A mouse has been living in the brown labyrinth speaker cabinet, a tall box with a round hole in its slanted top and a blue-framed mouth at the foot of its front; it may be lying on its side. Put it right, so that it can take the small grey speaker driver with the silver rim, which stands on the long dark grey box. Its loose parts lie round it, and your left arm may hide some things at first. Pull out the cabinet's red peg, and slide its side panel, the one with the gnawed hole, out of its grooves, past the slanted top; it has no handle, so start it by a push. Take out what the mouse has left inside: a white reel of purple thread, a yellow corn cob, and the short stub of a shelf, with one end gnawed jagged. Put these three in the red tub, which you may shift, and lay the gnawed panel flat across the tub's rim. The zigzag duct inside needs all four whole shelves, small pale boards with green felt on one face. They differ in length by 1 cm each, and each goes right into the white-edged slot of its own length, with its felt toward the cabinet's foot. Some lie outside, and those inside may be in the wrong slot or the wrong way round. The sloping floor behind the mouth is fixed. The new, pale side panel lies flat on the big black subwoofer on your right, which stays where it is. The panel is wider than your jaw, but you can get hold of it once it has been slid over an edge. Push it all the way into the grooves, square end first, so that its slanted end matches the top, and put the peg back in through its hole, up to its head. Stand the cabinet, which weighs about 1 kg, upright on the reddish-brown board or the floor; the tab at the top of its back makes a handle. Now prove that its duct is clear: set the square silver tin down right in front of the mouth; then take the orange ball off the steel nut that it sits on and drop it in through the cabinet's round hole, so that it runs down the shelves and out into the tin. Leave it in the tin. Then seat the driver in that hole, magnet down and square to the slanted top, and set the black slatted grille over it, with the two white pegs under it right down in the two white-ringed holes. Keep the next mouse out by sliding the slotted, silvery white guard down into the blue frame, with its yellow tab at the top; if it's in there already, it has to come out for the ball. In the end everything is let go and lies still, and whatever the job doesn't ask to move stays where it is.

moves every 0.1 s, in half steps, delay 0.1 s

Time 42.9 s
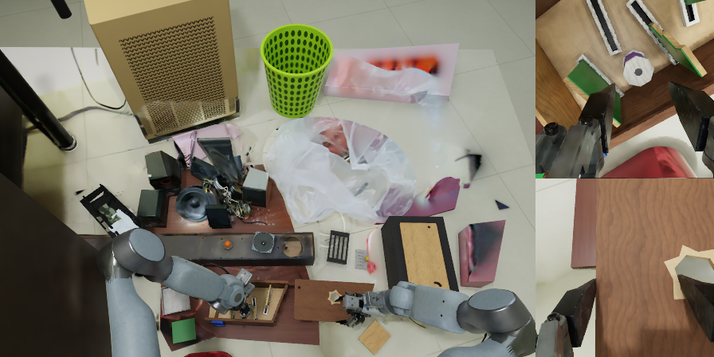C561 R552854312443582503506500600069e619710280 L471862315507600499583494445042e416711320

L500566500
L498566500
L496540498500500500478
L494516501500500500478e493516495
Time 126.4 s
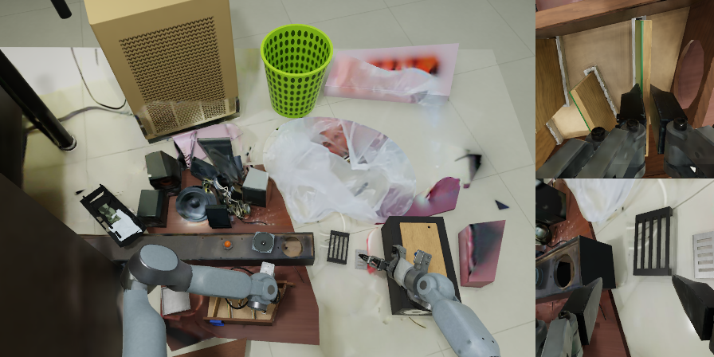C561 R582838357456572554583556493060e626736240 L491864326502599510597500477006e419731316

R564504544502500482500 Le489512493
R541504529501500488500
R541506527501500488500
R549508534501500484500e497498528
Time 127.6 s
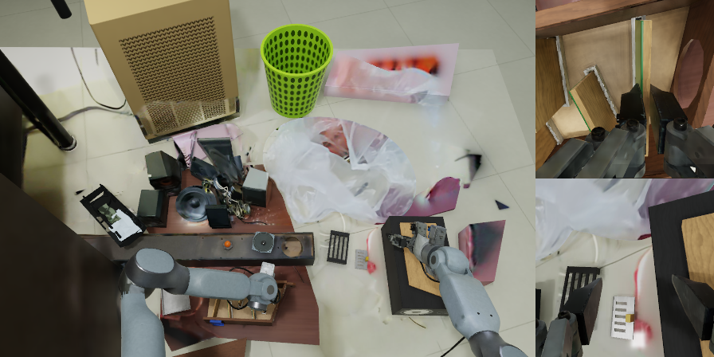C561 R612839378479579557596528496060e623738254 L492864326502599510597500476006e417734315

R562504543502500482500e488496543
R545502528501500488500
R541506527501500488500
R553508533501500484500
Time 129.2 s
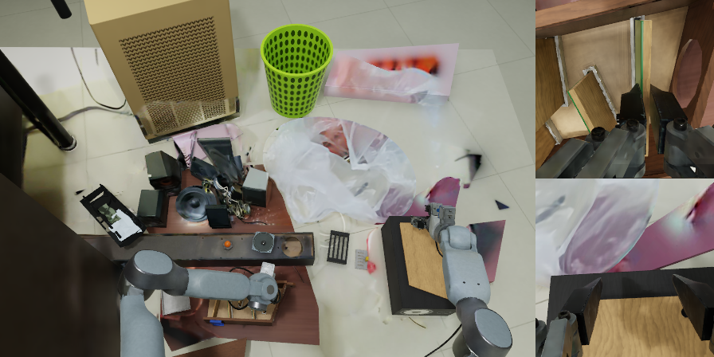C561 R638840396501580560600501497060e614739273 L492864326502599510597500476006e416735314

R510502503
hold
R500504500
R500506498
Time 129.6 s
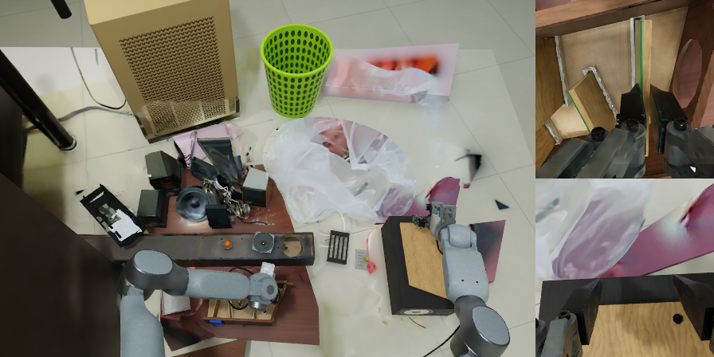C561 R640840397502580560600500497060e614739274 L492864326502599510597500476006e416735314

R498504498
R498504498
R498504498
R498504498
R498504498
R498504498
R498504498
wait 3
L502500504502498498495
L503498508
L504500504
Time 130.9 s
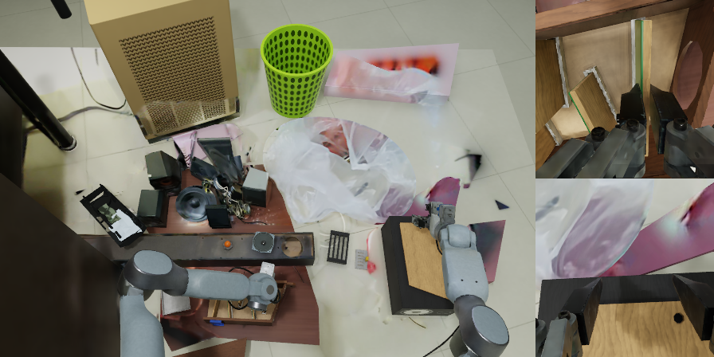C561 R640840397502580560600500497060e614739274 L492864326503599511597500477006e416735314

L504504502
L502506502
L502506500
L504508500
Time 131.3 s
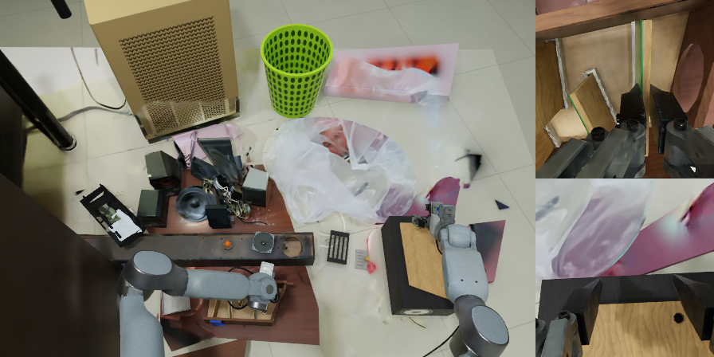C561 R640840397502580560600500497060e614739274 L492864327503599511597500477006e416736314

L504508500
L502510498
L500510498
L500508496
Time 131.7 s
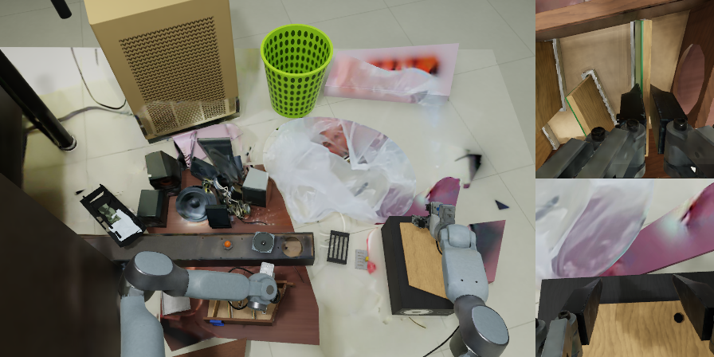C561 R640840397502580560600500497060e614739274 L492866326503599511597499477006e416737313

L501504494e497510494
L502504498494500503495e502510496
L502506500488500503495
L503506506488500503495
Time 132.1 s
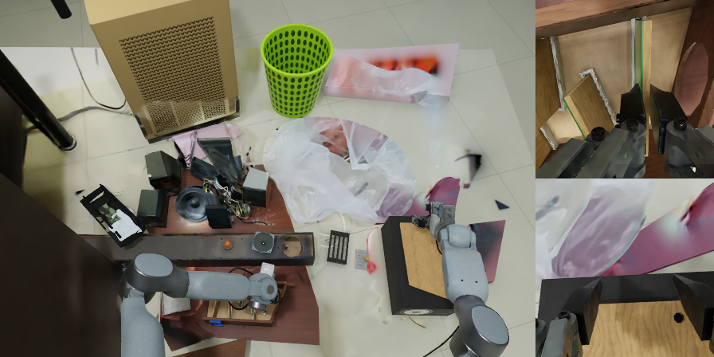C561 R640840397502580560600500497060e614739274 L492866326502600507597500477006e417738313

L503508508488500503495
L503510508492500501495
L503512508
L502508504
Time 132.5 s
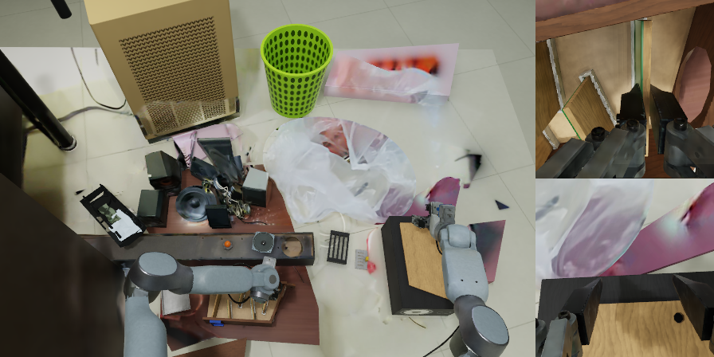C561 R640840397502580560600500497060e614739274 L492868327501600502597499477006e419738313

L502504502
hold
hold
R502516500 L502500502500500500519
R502534498 L502500502500500500519
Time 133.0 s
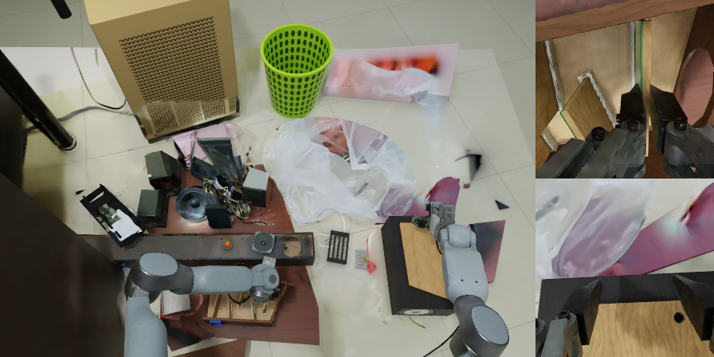C561 R640841397502580560600500497060e612740275 L492868327501600502597499477007e419739313

R504546496 L502500502500500500516
R508546495 L502500500500500500505
R508526479 L502470500
R509508461 L502440498
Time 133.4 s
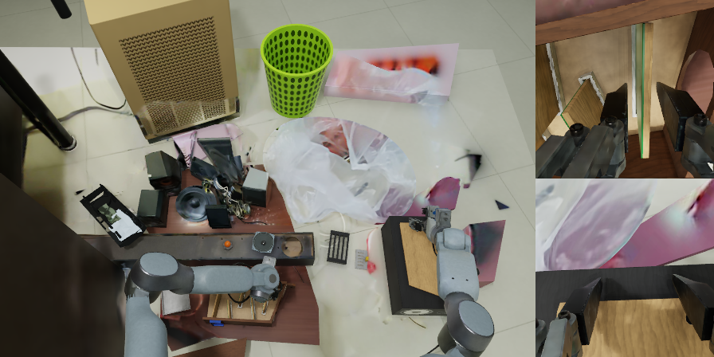C561 R639849396502580560600499497060e610743276 L492867327500600501597500477023e419737314

R504498455 L504426502
R494500450 L511428507500506498505
R489502443 L515430511500512500505e491468509
R490504433 L518432519500516500500e499466510
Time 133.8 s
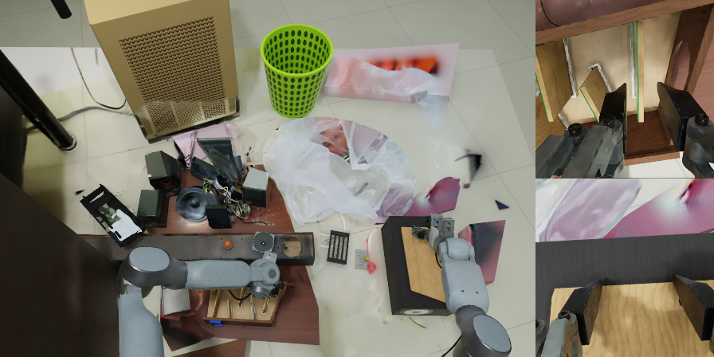C561 R641848386503580560600499496060e617741266 L492853328500600502596501473027e416731316

R490506431 L522434518498518500500
R488506433 L520436522498518500500
R490506433 L524436522500520500500
R491506445 L513462513500512500500
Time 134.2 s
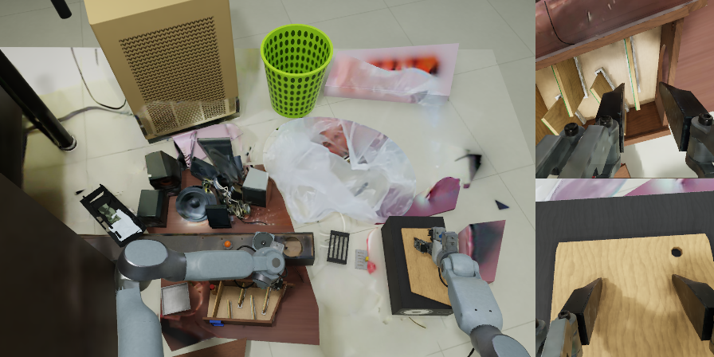C561 R640848374503580561600499496060e623737255 L496841332500600500592501460027e417725318

R492506457 L508484503
R497476470502504504470e515484461 L502498496
R504448478507508507470e520472452
R505448491507506505478
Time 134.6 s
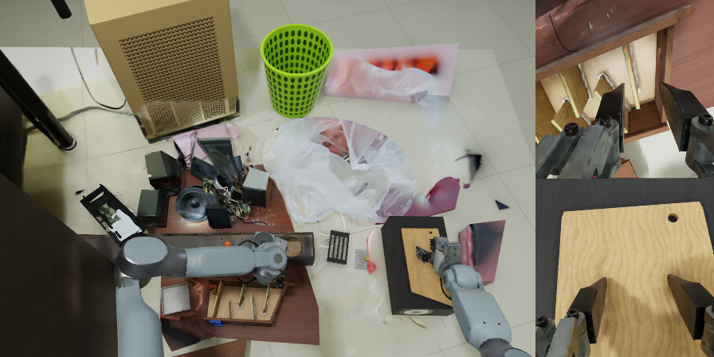C561 R640844367503579561600502494037e626733248 L496839333500600500591500459027e417722318

R510470479513512511493
R514486457520522518500 Le506488503
R530496433522526518500 Le506488503
R526496435522524518500
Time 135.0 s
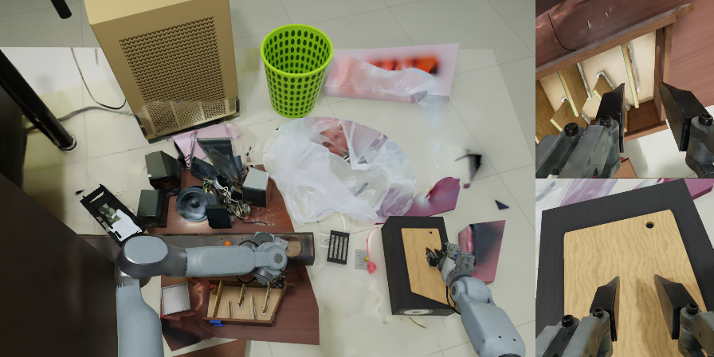C561 R644839361504570571597513481030e629728239 L497839333500600500591500459027e418721319

R522496436520524518500
R524494436520524518500
R523494438522524518500
R522496436522524518500
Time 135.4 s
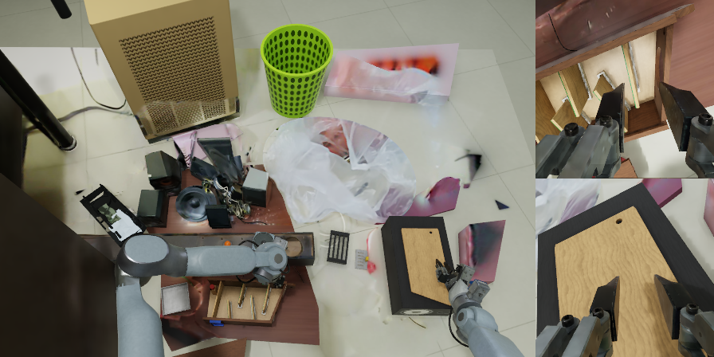C561 R649838349509559580590530468030e631723232 L497839333500600500591500459027e418721319

R520496436522524518500
R520498436522524518500
R516498436522524518500
R514500436520524518500
